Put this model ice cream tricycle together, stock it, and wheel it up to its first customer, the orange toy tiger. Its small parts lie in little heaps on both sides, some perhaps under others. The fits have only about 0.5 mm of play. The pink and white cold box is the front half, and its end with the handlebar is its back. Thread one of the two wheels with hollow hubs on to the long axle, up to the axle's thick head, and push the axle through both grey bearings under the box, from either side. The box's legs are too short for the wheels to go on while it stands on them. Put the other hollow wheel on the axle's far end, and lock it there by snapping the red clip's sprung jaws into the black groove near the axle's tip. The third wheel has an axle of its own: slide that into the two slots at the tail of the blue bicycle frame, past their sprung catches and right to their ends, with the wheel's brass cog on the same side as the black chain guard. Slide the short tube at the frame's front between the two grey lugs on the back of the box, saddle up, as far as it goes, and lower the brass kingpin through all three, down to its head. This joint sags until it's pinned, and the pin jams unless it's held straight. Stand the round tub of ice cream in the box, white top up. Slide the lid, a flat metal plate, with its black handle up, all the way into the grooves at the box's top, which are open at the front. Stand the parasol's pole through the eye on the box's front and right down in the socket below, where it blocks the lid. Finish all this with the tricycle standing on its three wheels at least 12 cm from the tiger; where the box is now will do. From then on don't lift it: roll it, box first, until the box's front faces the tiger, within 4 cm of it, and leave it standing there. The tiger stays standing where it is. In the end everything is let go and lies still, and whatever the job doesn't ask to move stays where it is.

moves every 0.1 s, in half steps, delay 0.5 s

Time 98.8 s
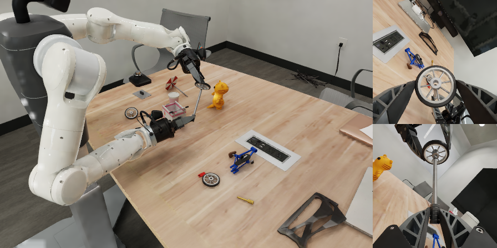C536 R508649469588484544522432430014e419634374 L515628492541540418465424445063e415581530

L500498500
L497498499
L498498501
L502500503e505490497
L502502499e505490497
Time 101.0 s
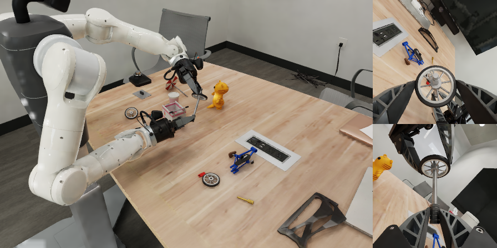C536 R508650469588484544522432431014e419634374 L512637484542540419465425445063e411583533

L494510487
L494510487
L495508489
L496508490
L496508490
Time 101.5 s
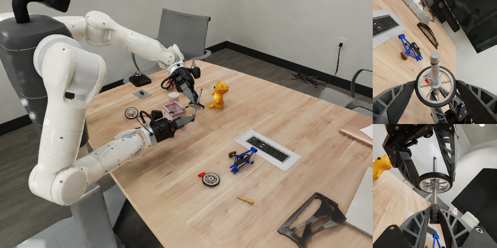C536 R508649469588484544522432430014e419634374 L509642477542540419465424445063e410585533

L496508490
L496508490
L497504492
L498502497
hold
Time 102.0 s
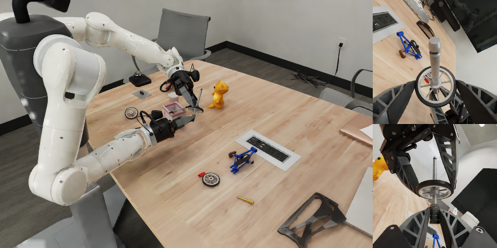C536 R508649469588484544522432430014e419634374 L508644475542540418465424445063e410586533

hold
hold
L499500498500500500518
L499500498500500500518
L499500498500500500515
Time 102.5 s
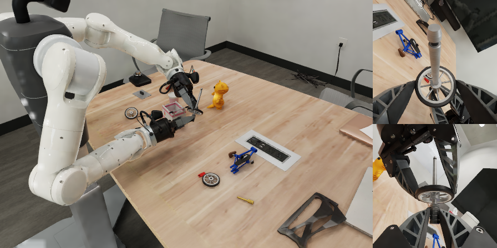C536 R508649469588484544522432430014e419634374 L508646473542540419465424445063e409587533

hold
hold
hold
hold
L487488525502502499500
L475478549
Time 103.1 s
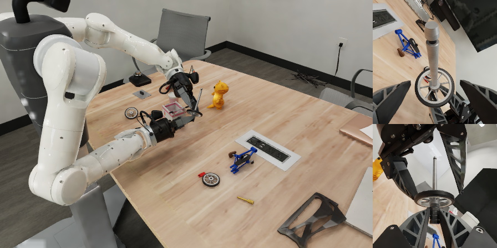C536 R508649469588484544522432430014e419634374 L507645473542540418465424445079e409587534

L484484541
R501502494502498506490 L488496522510506501500
R501504490504496510490 L485502514519514500500
R502508477510494520490 L488498522522514498500
R502514470515494531490 L488500522523514499500
R502512463513494532490 L485502521522514500500
R501512464515492531490 L487502520521514499500
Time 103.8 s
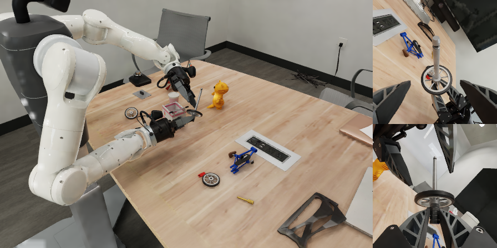C536 R508650468588485544523432430014e419633373 L504643480541541419464425444079e406584537

R502512463516492532490 L486506523522514498500
R503512465516492532490 L488506522522516498500
R503510465515492531490 L488508522522516498500
R503512465513492532490 L489510524522514498500e505486497
R503512465513494532490 L486510523521514499500e503488498
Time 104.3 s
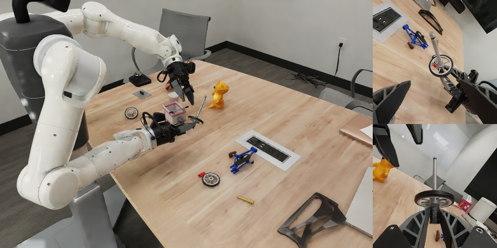C536 R508653463588499548540445426014e417628367 L501643485533554423456436437079e408577537

R502512463515494531490e493464474 L487508520521514499500
R500512467515492531490 L488512522522514498500
R500512467514492529490 L487516520521514499500
R490512480515492531490 L487518520522514500500
R480514491513494532490 L487516520523514499500
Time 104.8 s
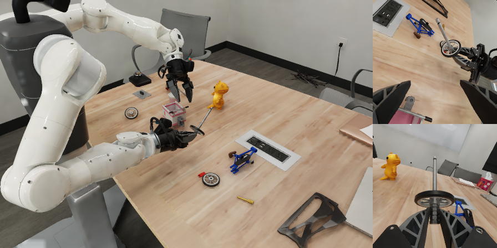C536 R508659453580521556560475424014e416617356 L497645492523570432445452432079e409571536

R463514509513492532490 L487514520522516498500
R453514523513492532490 L485516521521516499500
R445514533514492529490 L487514520519514500500
R442512539513492527490 L487514518518512498500
R454512532510494522490 L491510513513510499500
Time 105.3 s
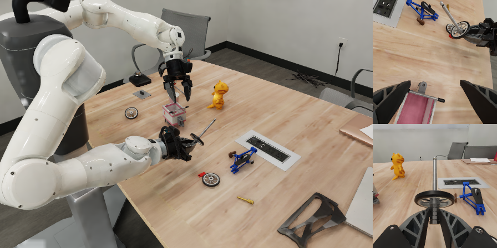C536 R506663447567534566568506427014e416609350 L494649498517581444437466431079e410567534

R455508534511496521490e488512510 L490510514514510500500
R446510542513496525490e486514511 L490510518518510498500
R453506537511496521490 L491510513515510498500
R454506536510494520490 L491510513513510499500
R448508541513494525490 L490512518516510499500
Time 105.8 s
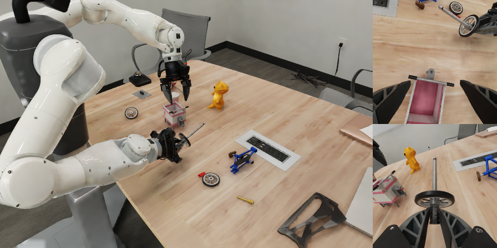C536 R494667453552543574567533434014e415608349 L491653503512589457428478434079e411563533

R453508535511494521490 L491510513514510500500
R455510534508494521490 L491510513514510500500
R447512539512494526490 L490512518516512499500e498496501
R453508535511496521490 L491510515513510499500e497498502
R455510534510496522490 L491508513513508499500
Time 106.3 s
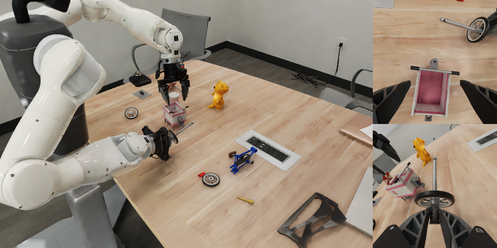C536 R481670462539545580561553441014e414610351 L488656507510594468422488438079e411560532

R452510536511494524490 L491510515516508499500
R455508534510496520490 L491508515514508500500
R474504519506498510490e487512513 L494506506507506500500
R477504517506498510490
R480504517505498511490
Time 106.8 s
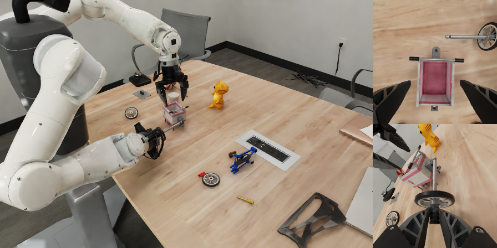C536 R469673471526544586551569449014e413614354 L486658511509597480417496444079e411559531

R479504518505498511490
R484502515505498508490
R484502512504498507490
R488502510
R489500509503498505490
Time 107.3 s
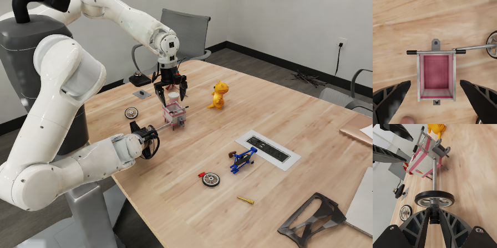C536 R460675477517541590542579456014e412617357 L485660513509599486415500448079e411557531

R491500508503498505490
R491500508502500503490
R489500509503500505490
R493500507
R498500504
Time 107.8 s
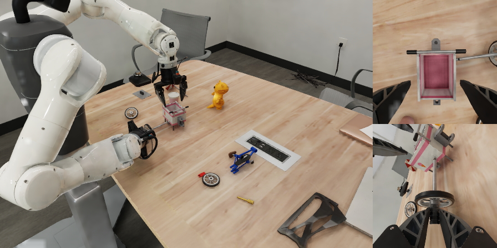C536 R456676480513539591537583459014e411619359 L485660513509599486415500448079e412557531

hold
hold
hold
hold
hold
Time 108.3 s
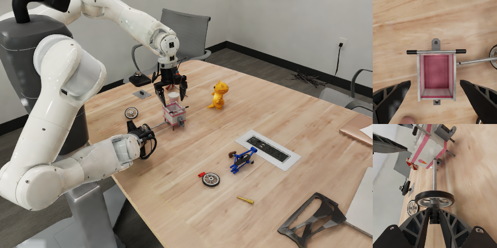C536 R454676481512538592535585460014e411620359 L485660513509599487414500448079e412557531

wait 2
L498516501501498502500
L496530500501496502500
L494524502
L496520500
L500522500
L499524498
L502516499
L502512499
L500512500
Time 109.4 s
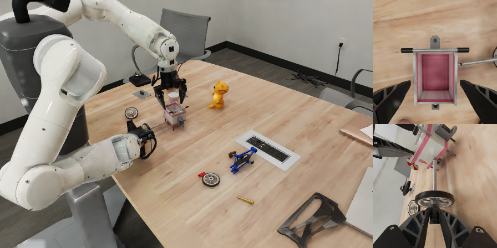C536 R454676482512538592535585460014e411620360 L484664513508599487415500447079e412560531

L500512500
L501512502
L502512499
L500510500
L500506500
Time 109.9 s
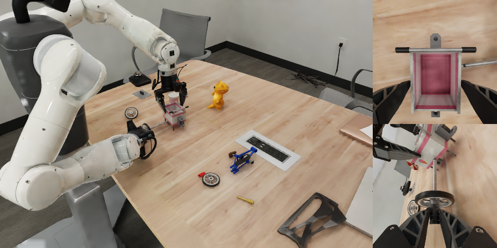C536 R454676482512538592535585460014e411620360 L484668512508599487415500447079e413562530

L501504502500498500460
L500502500500498500460
L500502500500500500460
L500502500500500500460
L500502500500500500460
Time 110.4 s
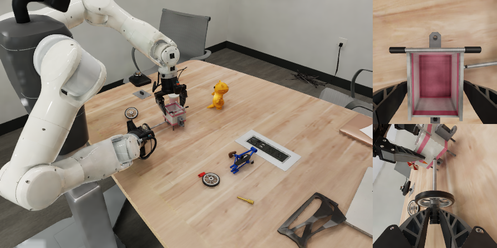C536 R454676482512538592535585460014e411620360 L485670512508599487415500447079e414564530

hold
hold
hold
hold
R506500506 L510474505500494500490
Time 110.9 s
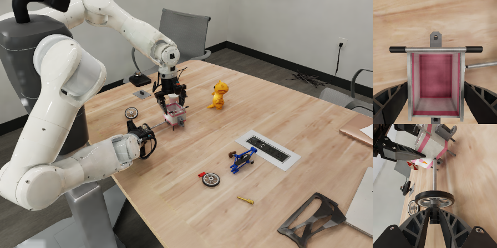C536 R454676482512538592535585460014e411620360 L485671512508599487415500447070e414564530

R515500512498498501490 L523446509500490500490
R515500509 L527444509499492498490
R517498508 L537478514501488497490
R517502508 L542506518500484500490
R517500508 L541512516500486500490
R512500504 L527506513502490499490
R516500506 L512500507
R521502510500498500490
R520500513
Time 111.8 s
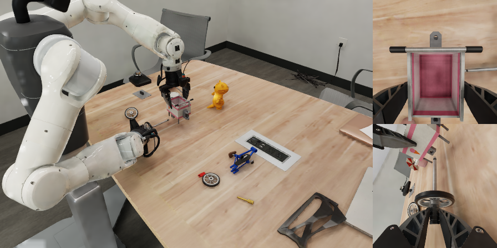C536 R456676484510538592535585461014e413623362 L491664515509599488420500440070e415562528

R518500510
R514502507
R512502504
R510502505
R512500504
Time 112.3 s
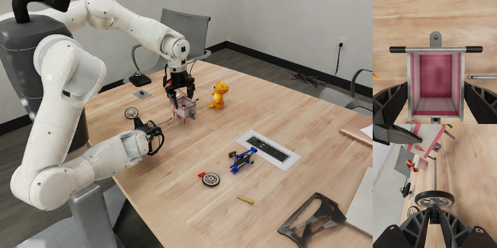C536 R460675487509538592535585461014e415626364 L495665517510599490424501436070e418566525

R512500507
R510500505
R506500501
hold
hold
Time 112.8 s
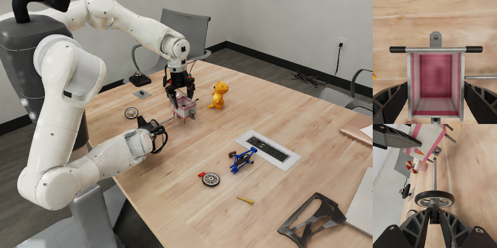C536 R462676489509538592535585461014e417628366 L495665517510599489424501435070e418566525

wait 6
R504502500
R506502498500502500490
R504502500
hold
hold
hold
hold
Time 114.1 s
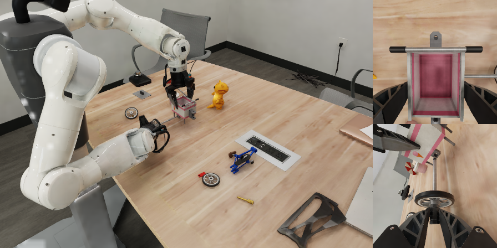C536 R464676489509538592535585461014e418629367 L495665517510599489424501435070e418566525

R504498502
R504498502
R504498502
R504500502
R505500504
R503498505
R502498503
R499500503
R499498503
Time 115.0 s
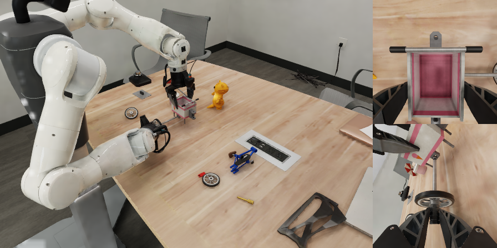C536 R465676490510538592535585461014e418629367 L495665517510599489424501435070e418566525

R500496500
R502498499
R502502499
R505500504
R508498509
R506498506
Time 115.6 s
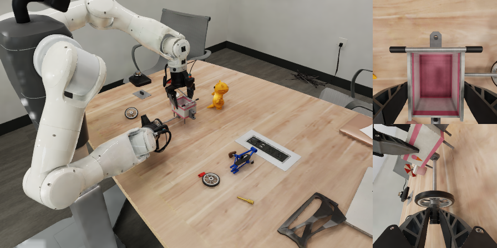C536 R466676490510538592535585461014e419630368 L495665517510599489424501435070e418566525

hold
hold
hold
R506500506
R512500511
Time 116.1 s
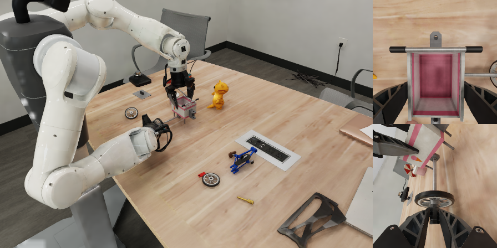C536 R467676491510539592535585460014e419630368 L495665517510599489424501435070e418566525

R523500521
R533500529
R540500533
R540500533
R523500521
R513500513
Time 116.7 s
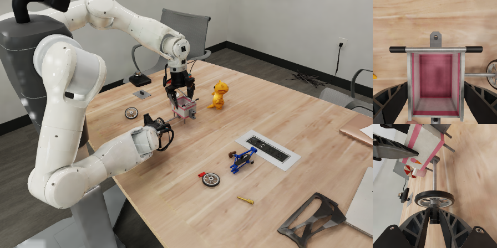C536 R469676493510538592535585461014e421632370 L495665517510599489424501435070e418566525

R513500513
R517500515
R516500514
R517500515
R519500514
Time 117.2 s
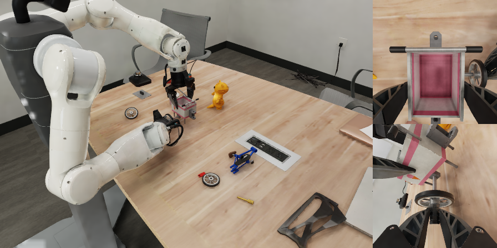C536 R477675499510538592535585461014e426637377 L495665517510599489424501435070e418566525

R515500512
R512500511
R511500510
R511500510
R511500510
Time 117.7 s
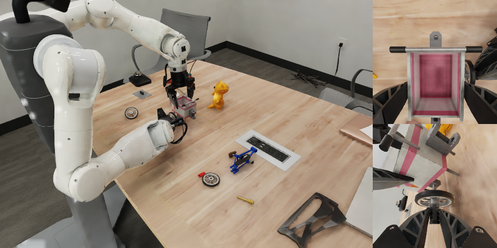C536 R480675503510538592535585461014e429639381 L495665517510599490424501435070e418566525

R509500506
R505500504
hold
hold
hold
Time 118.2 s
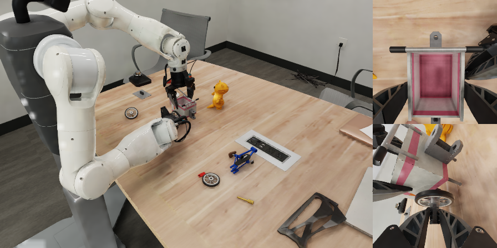C536 R484675506510538592535585461014e432640384 L495665517510599489424501435070e418566525

R500500500500500500514
R500500500500500500514
R500500500500500500511
hold
hold
hold
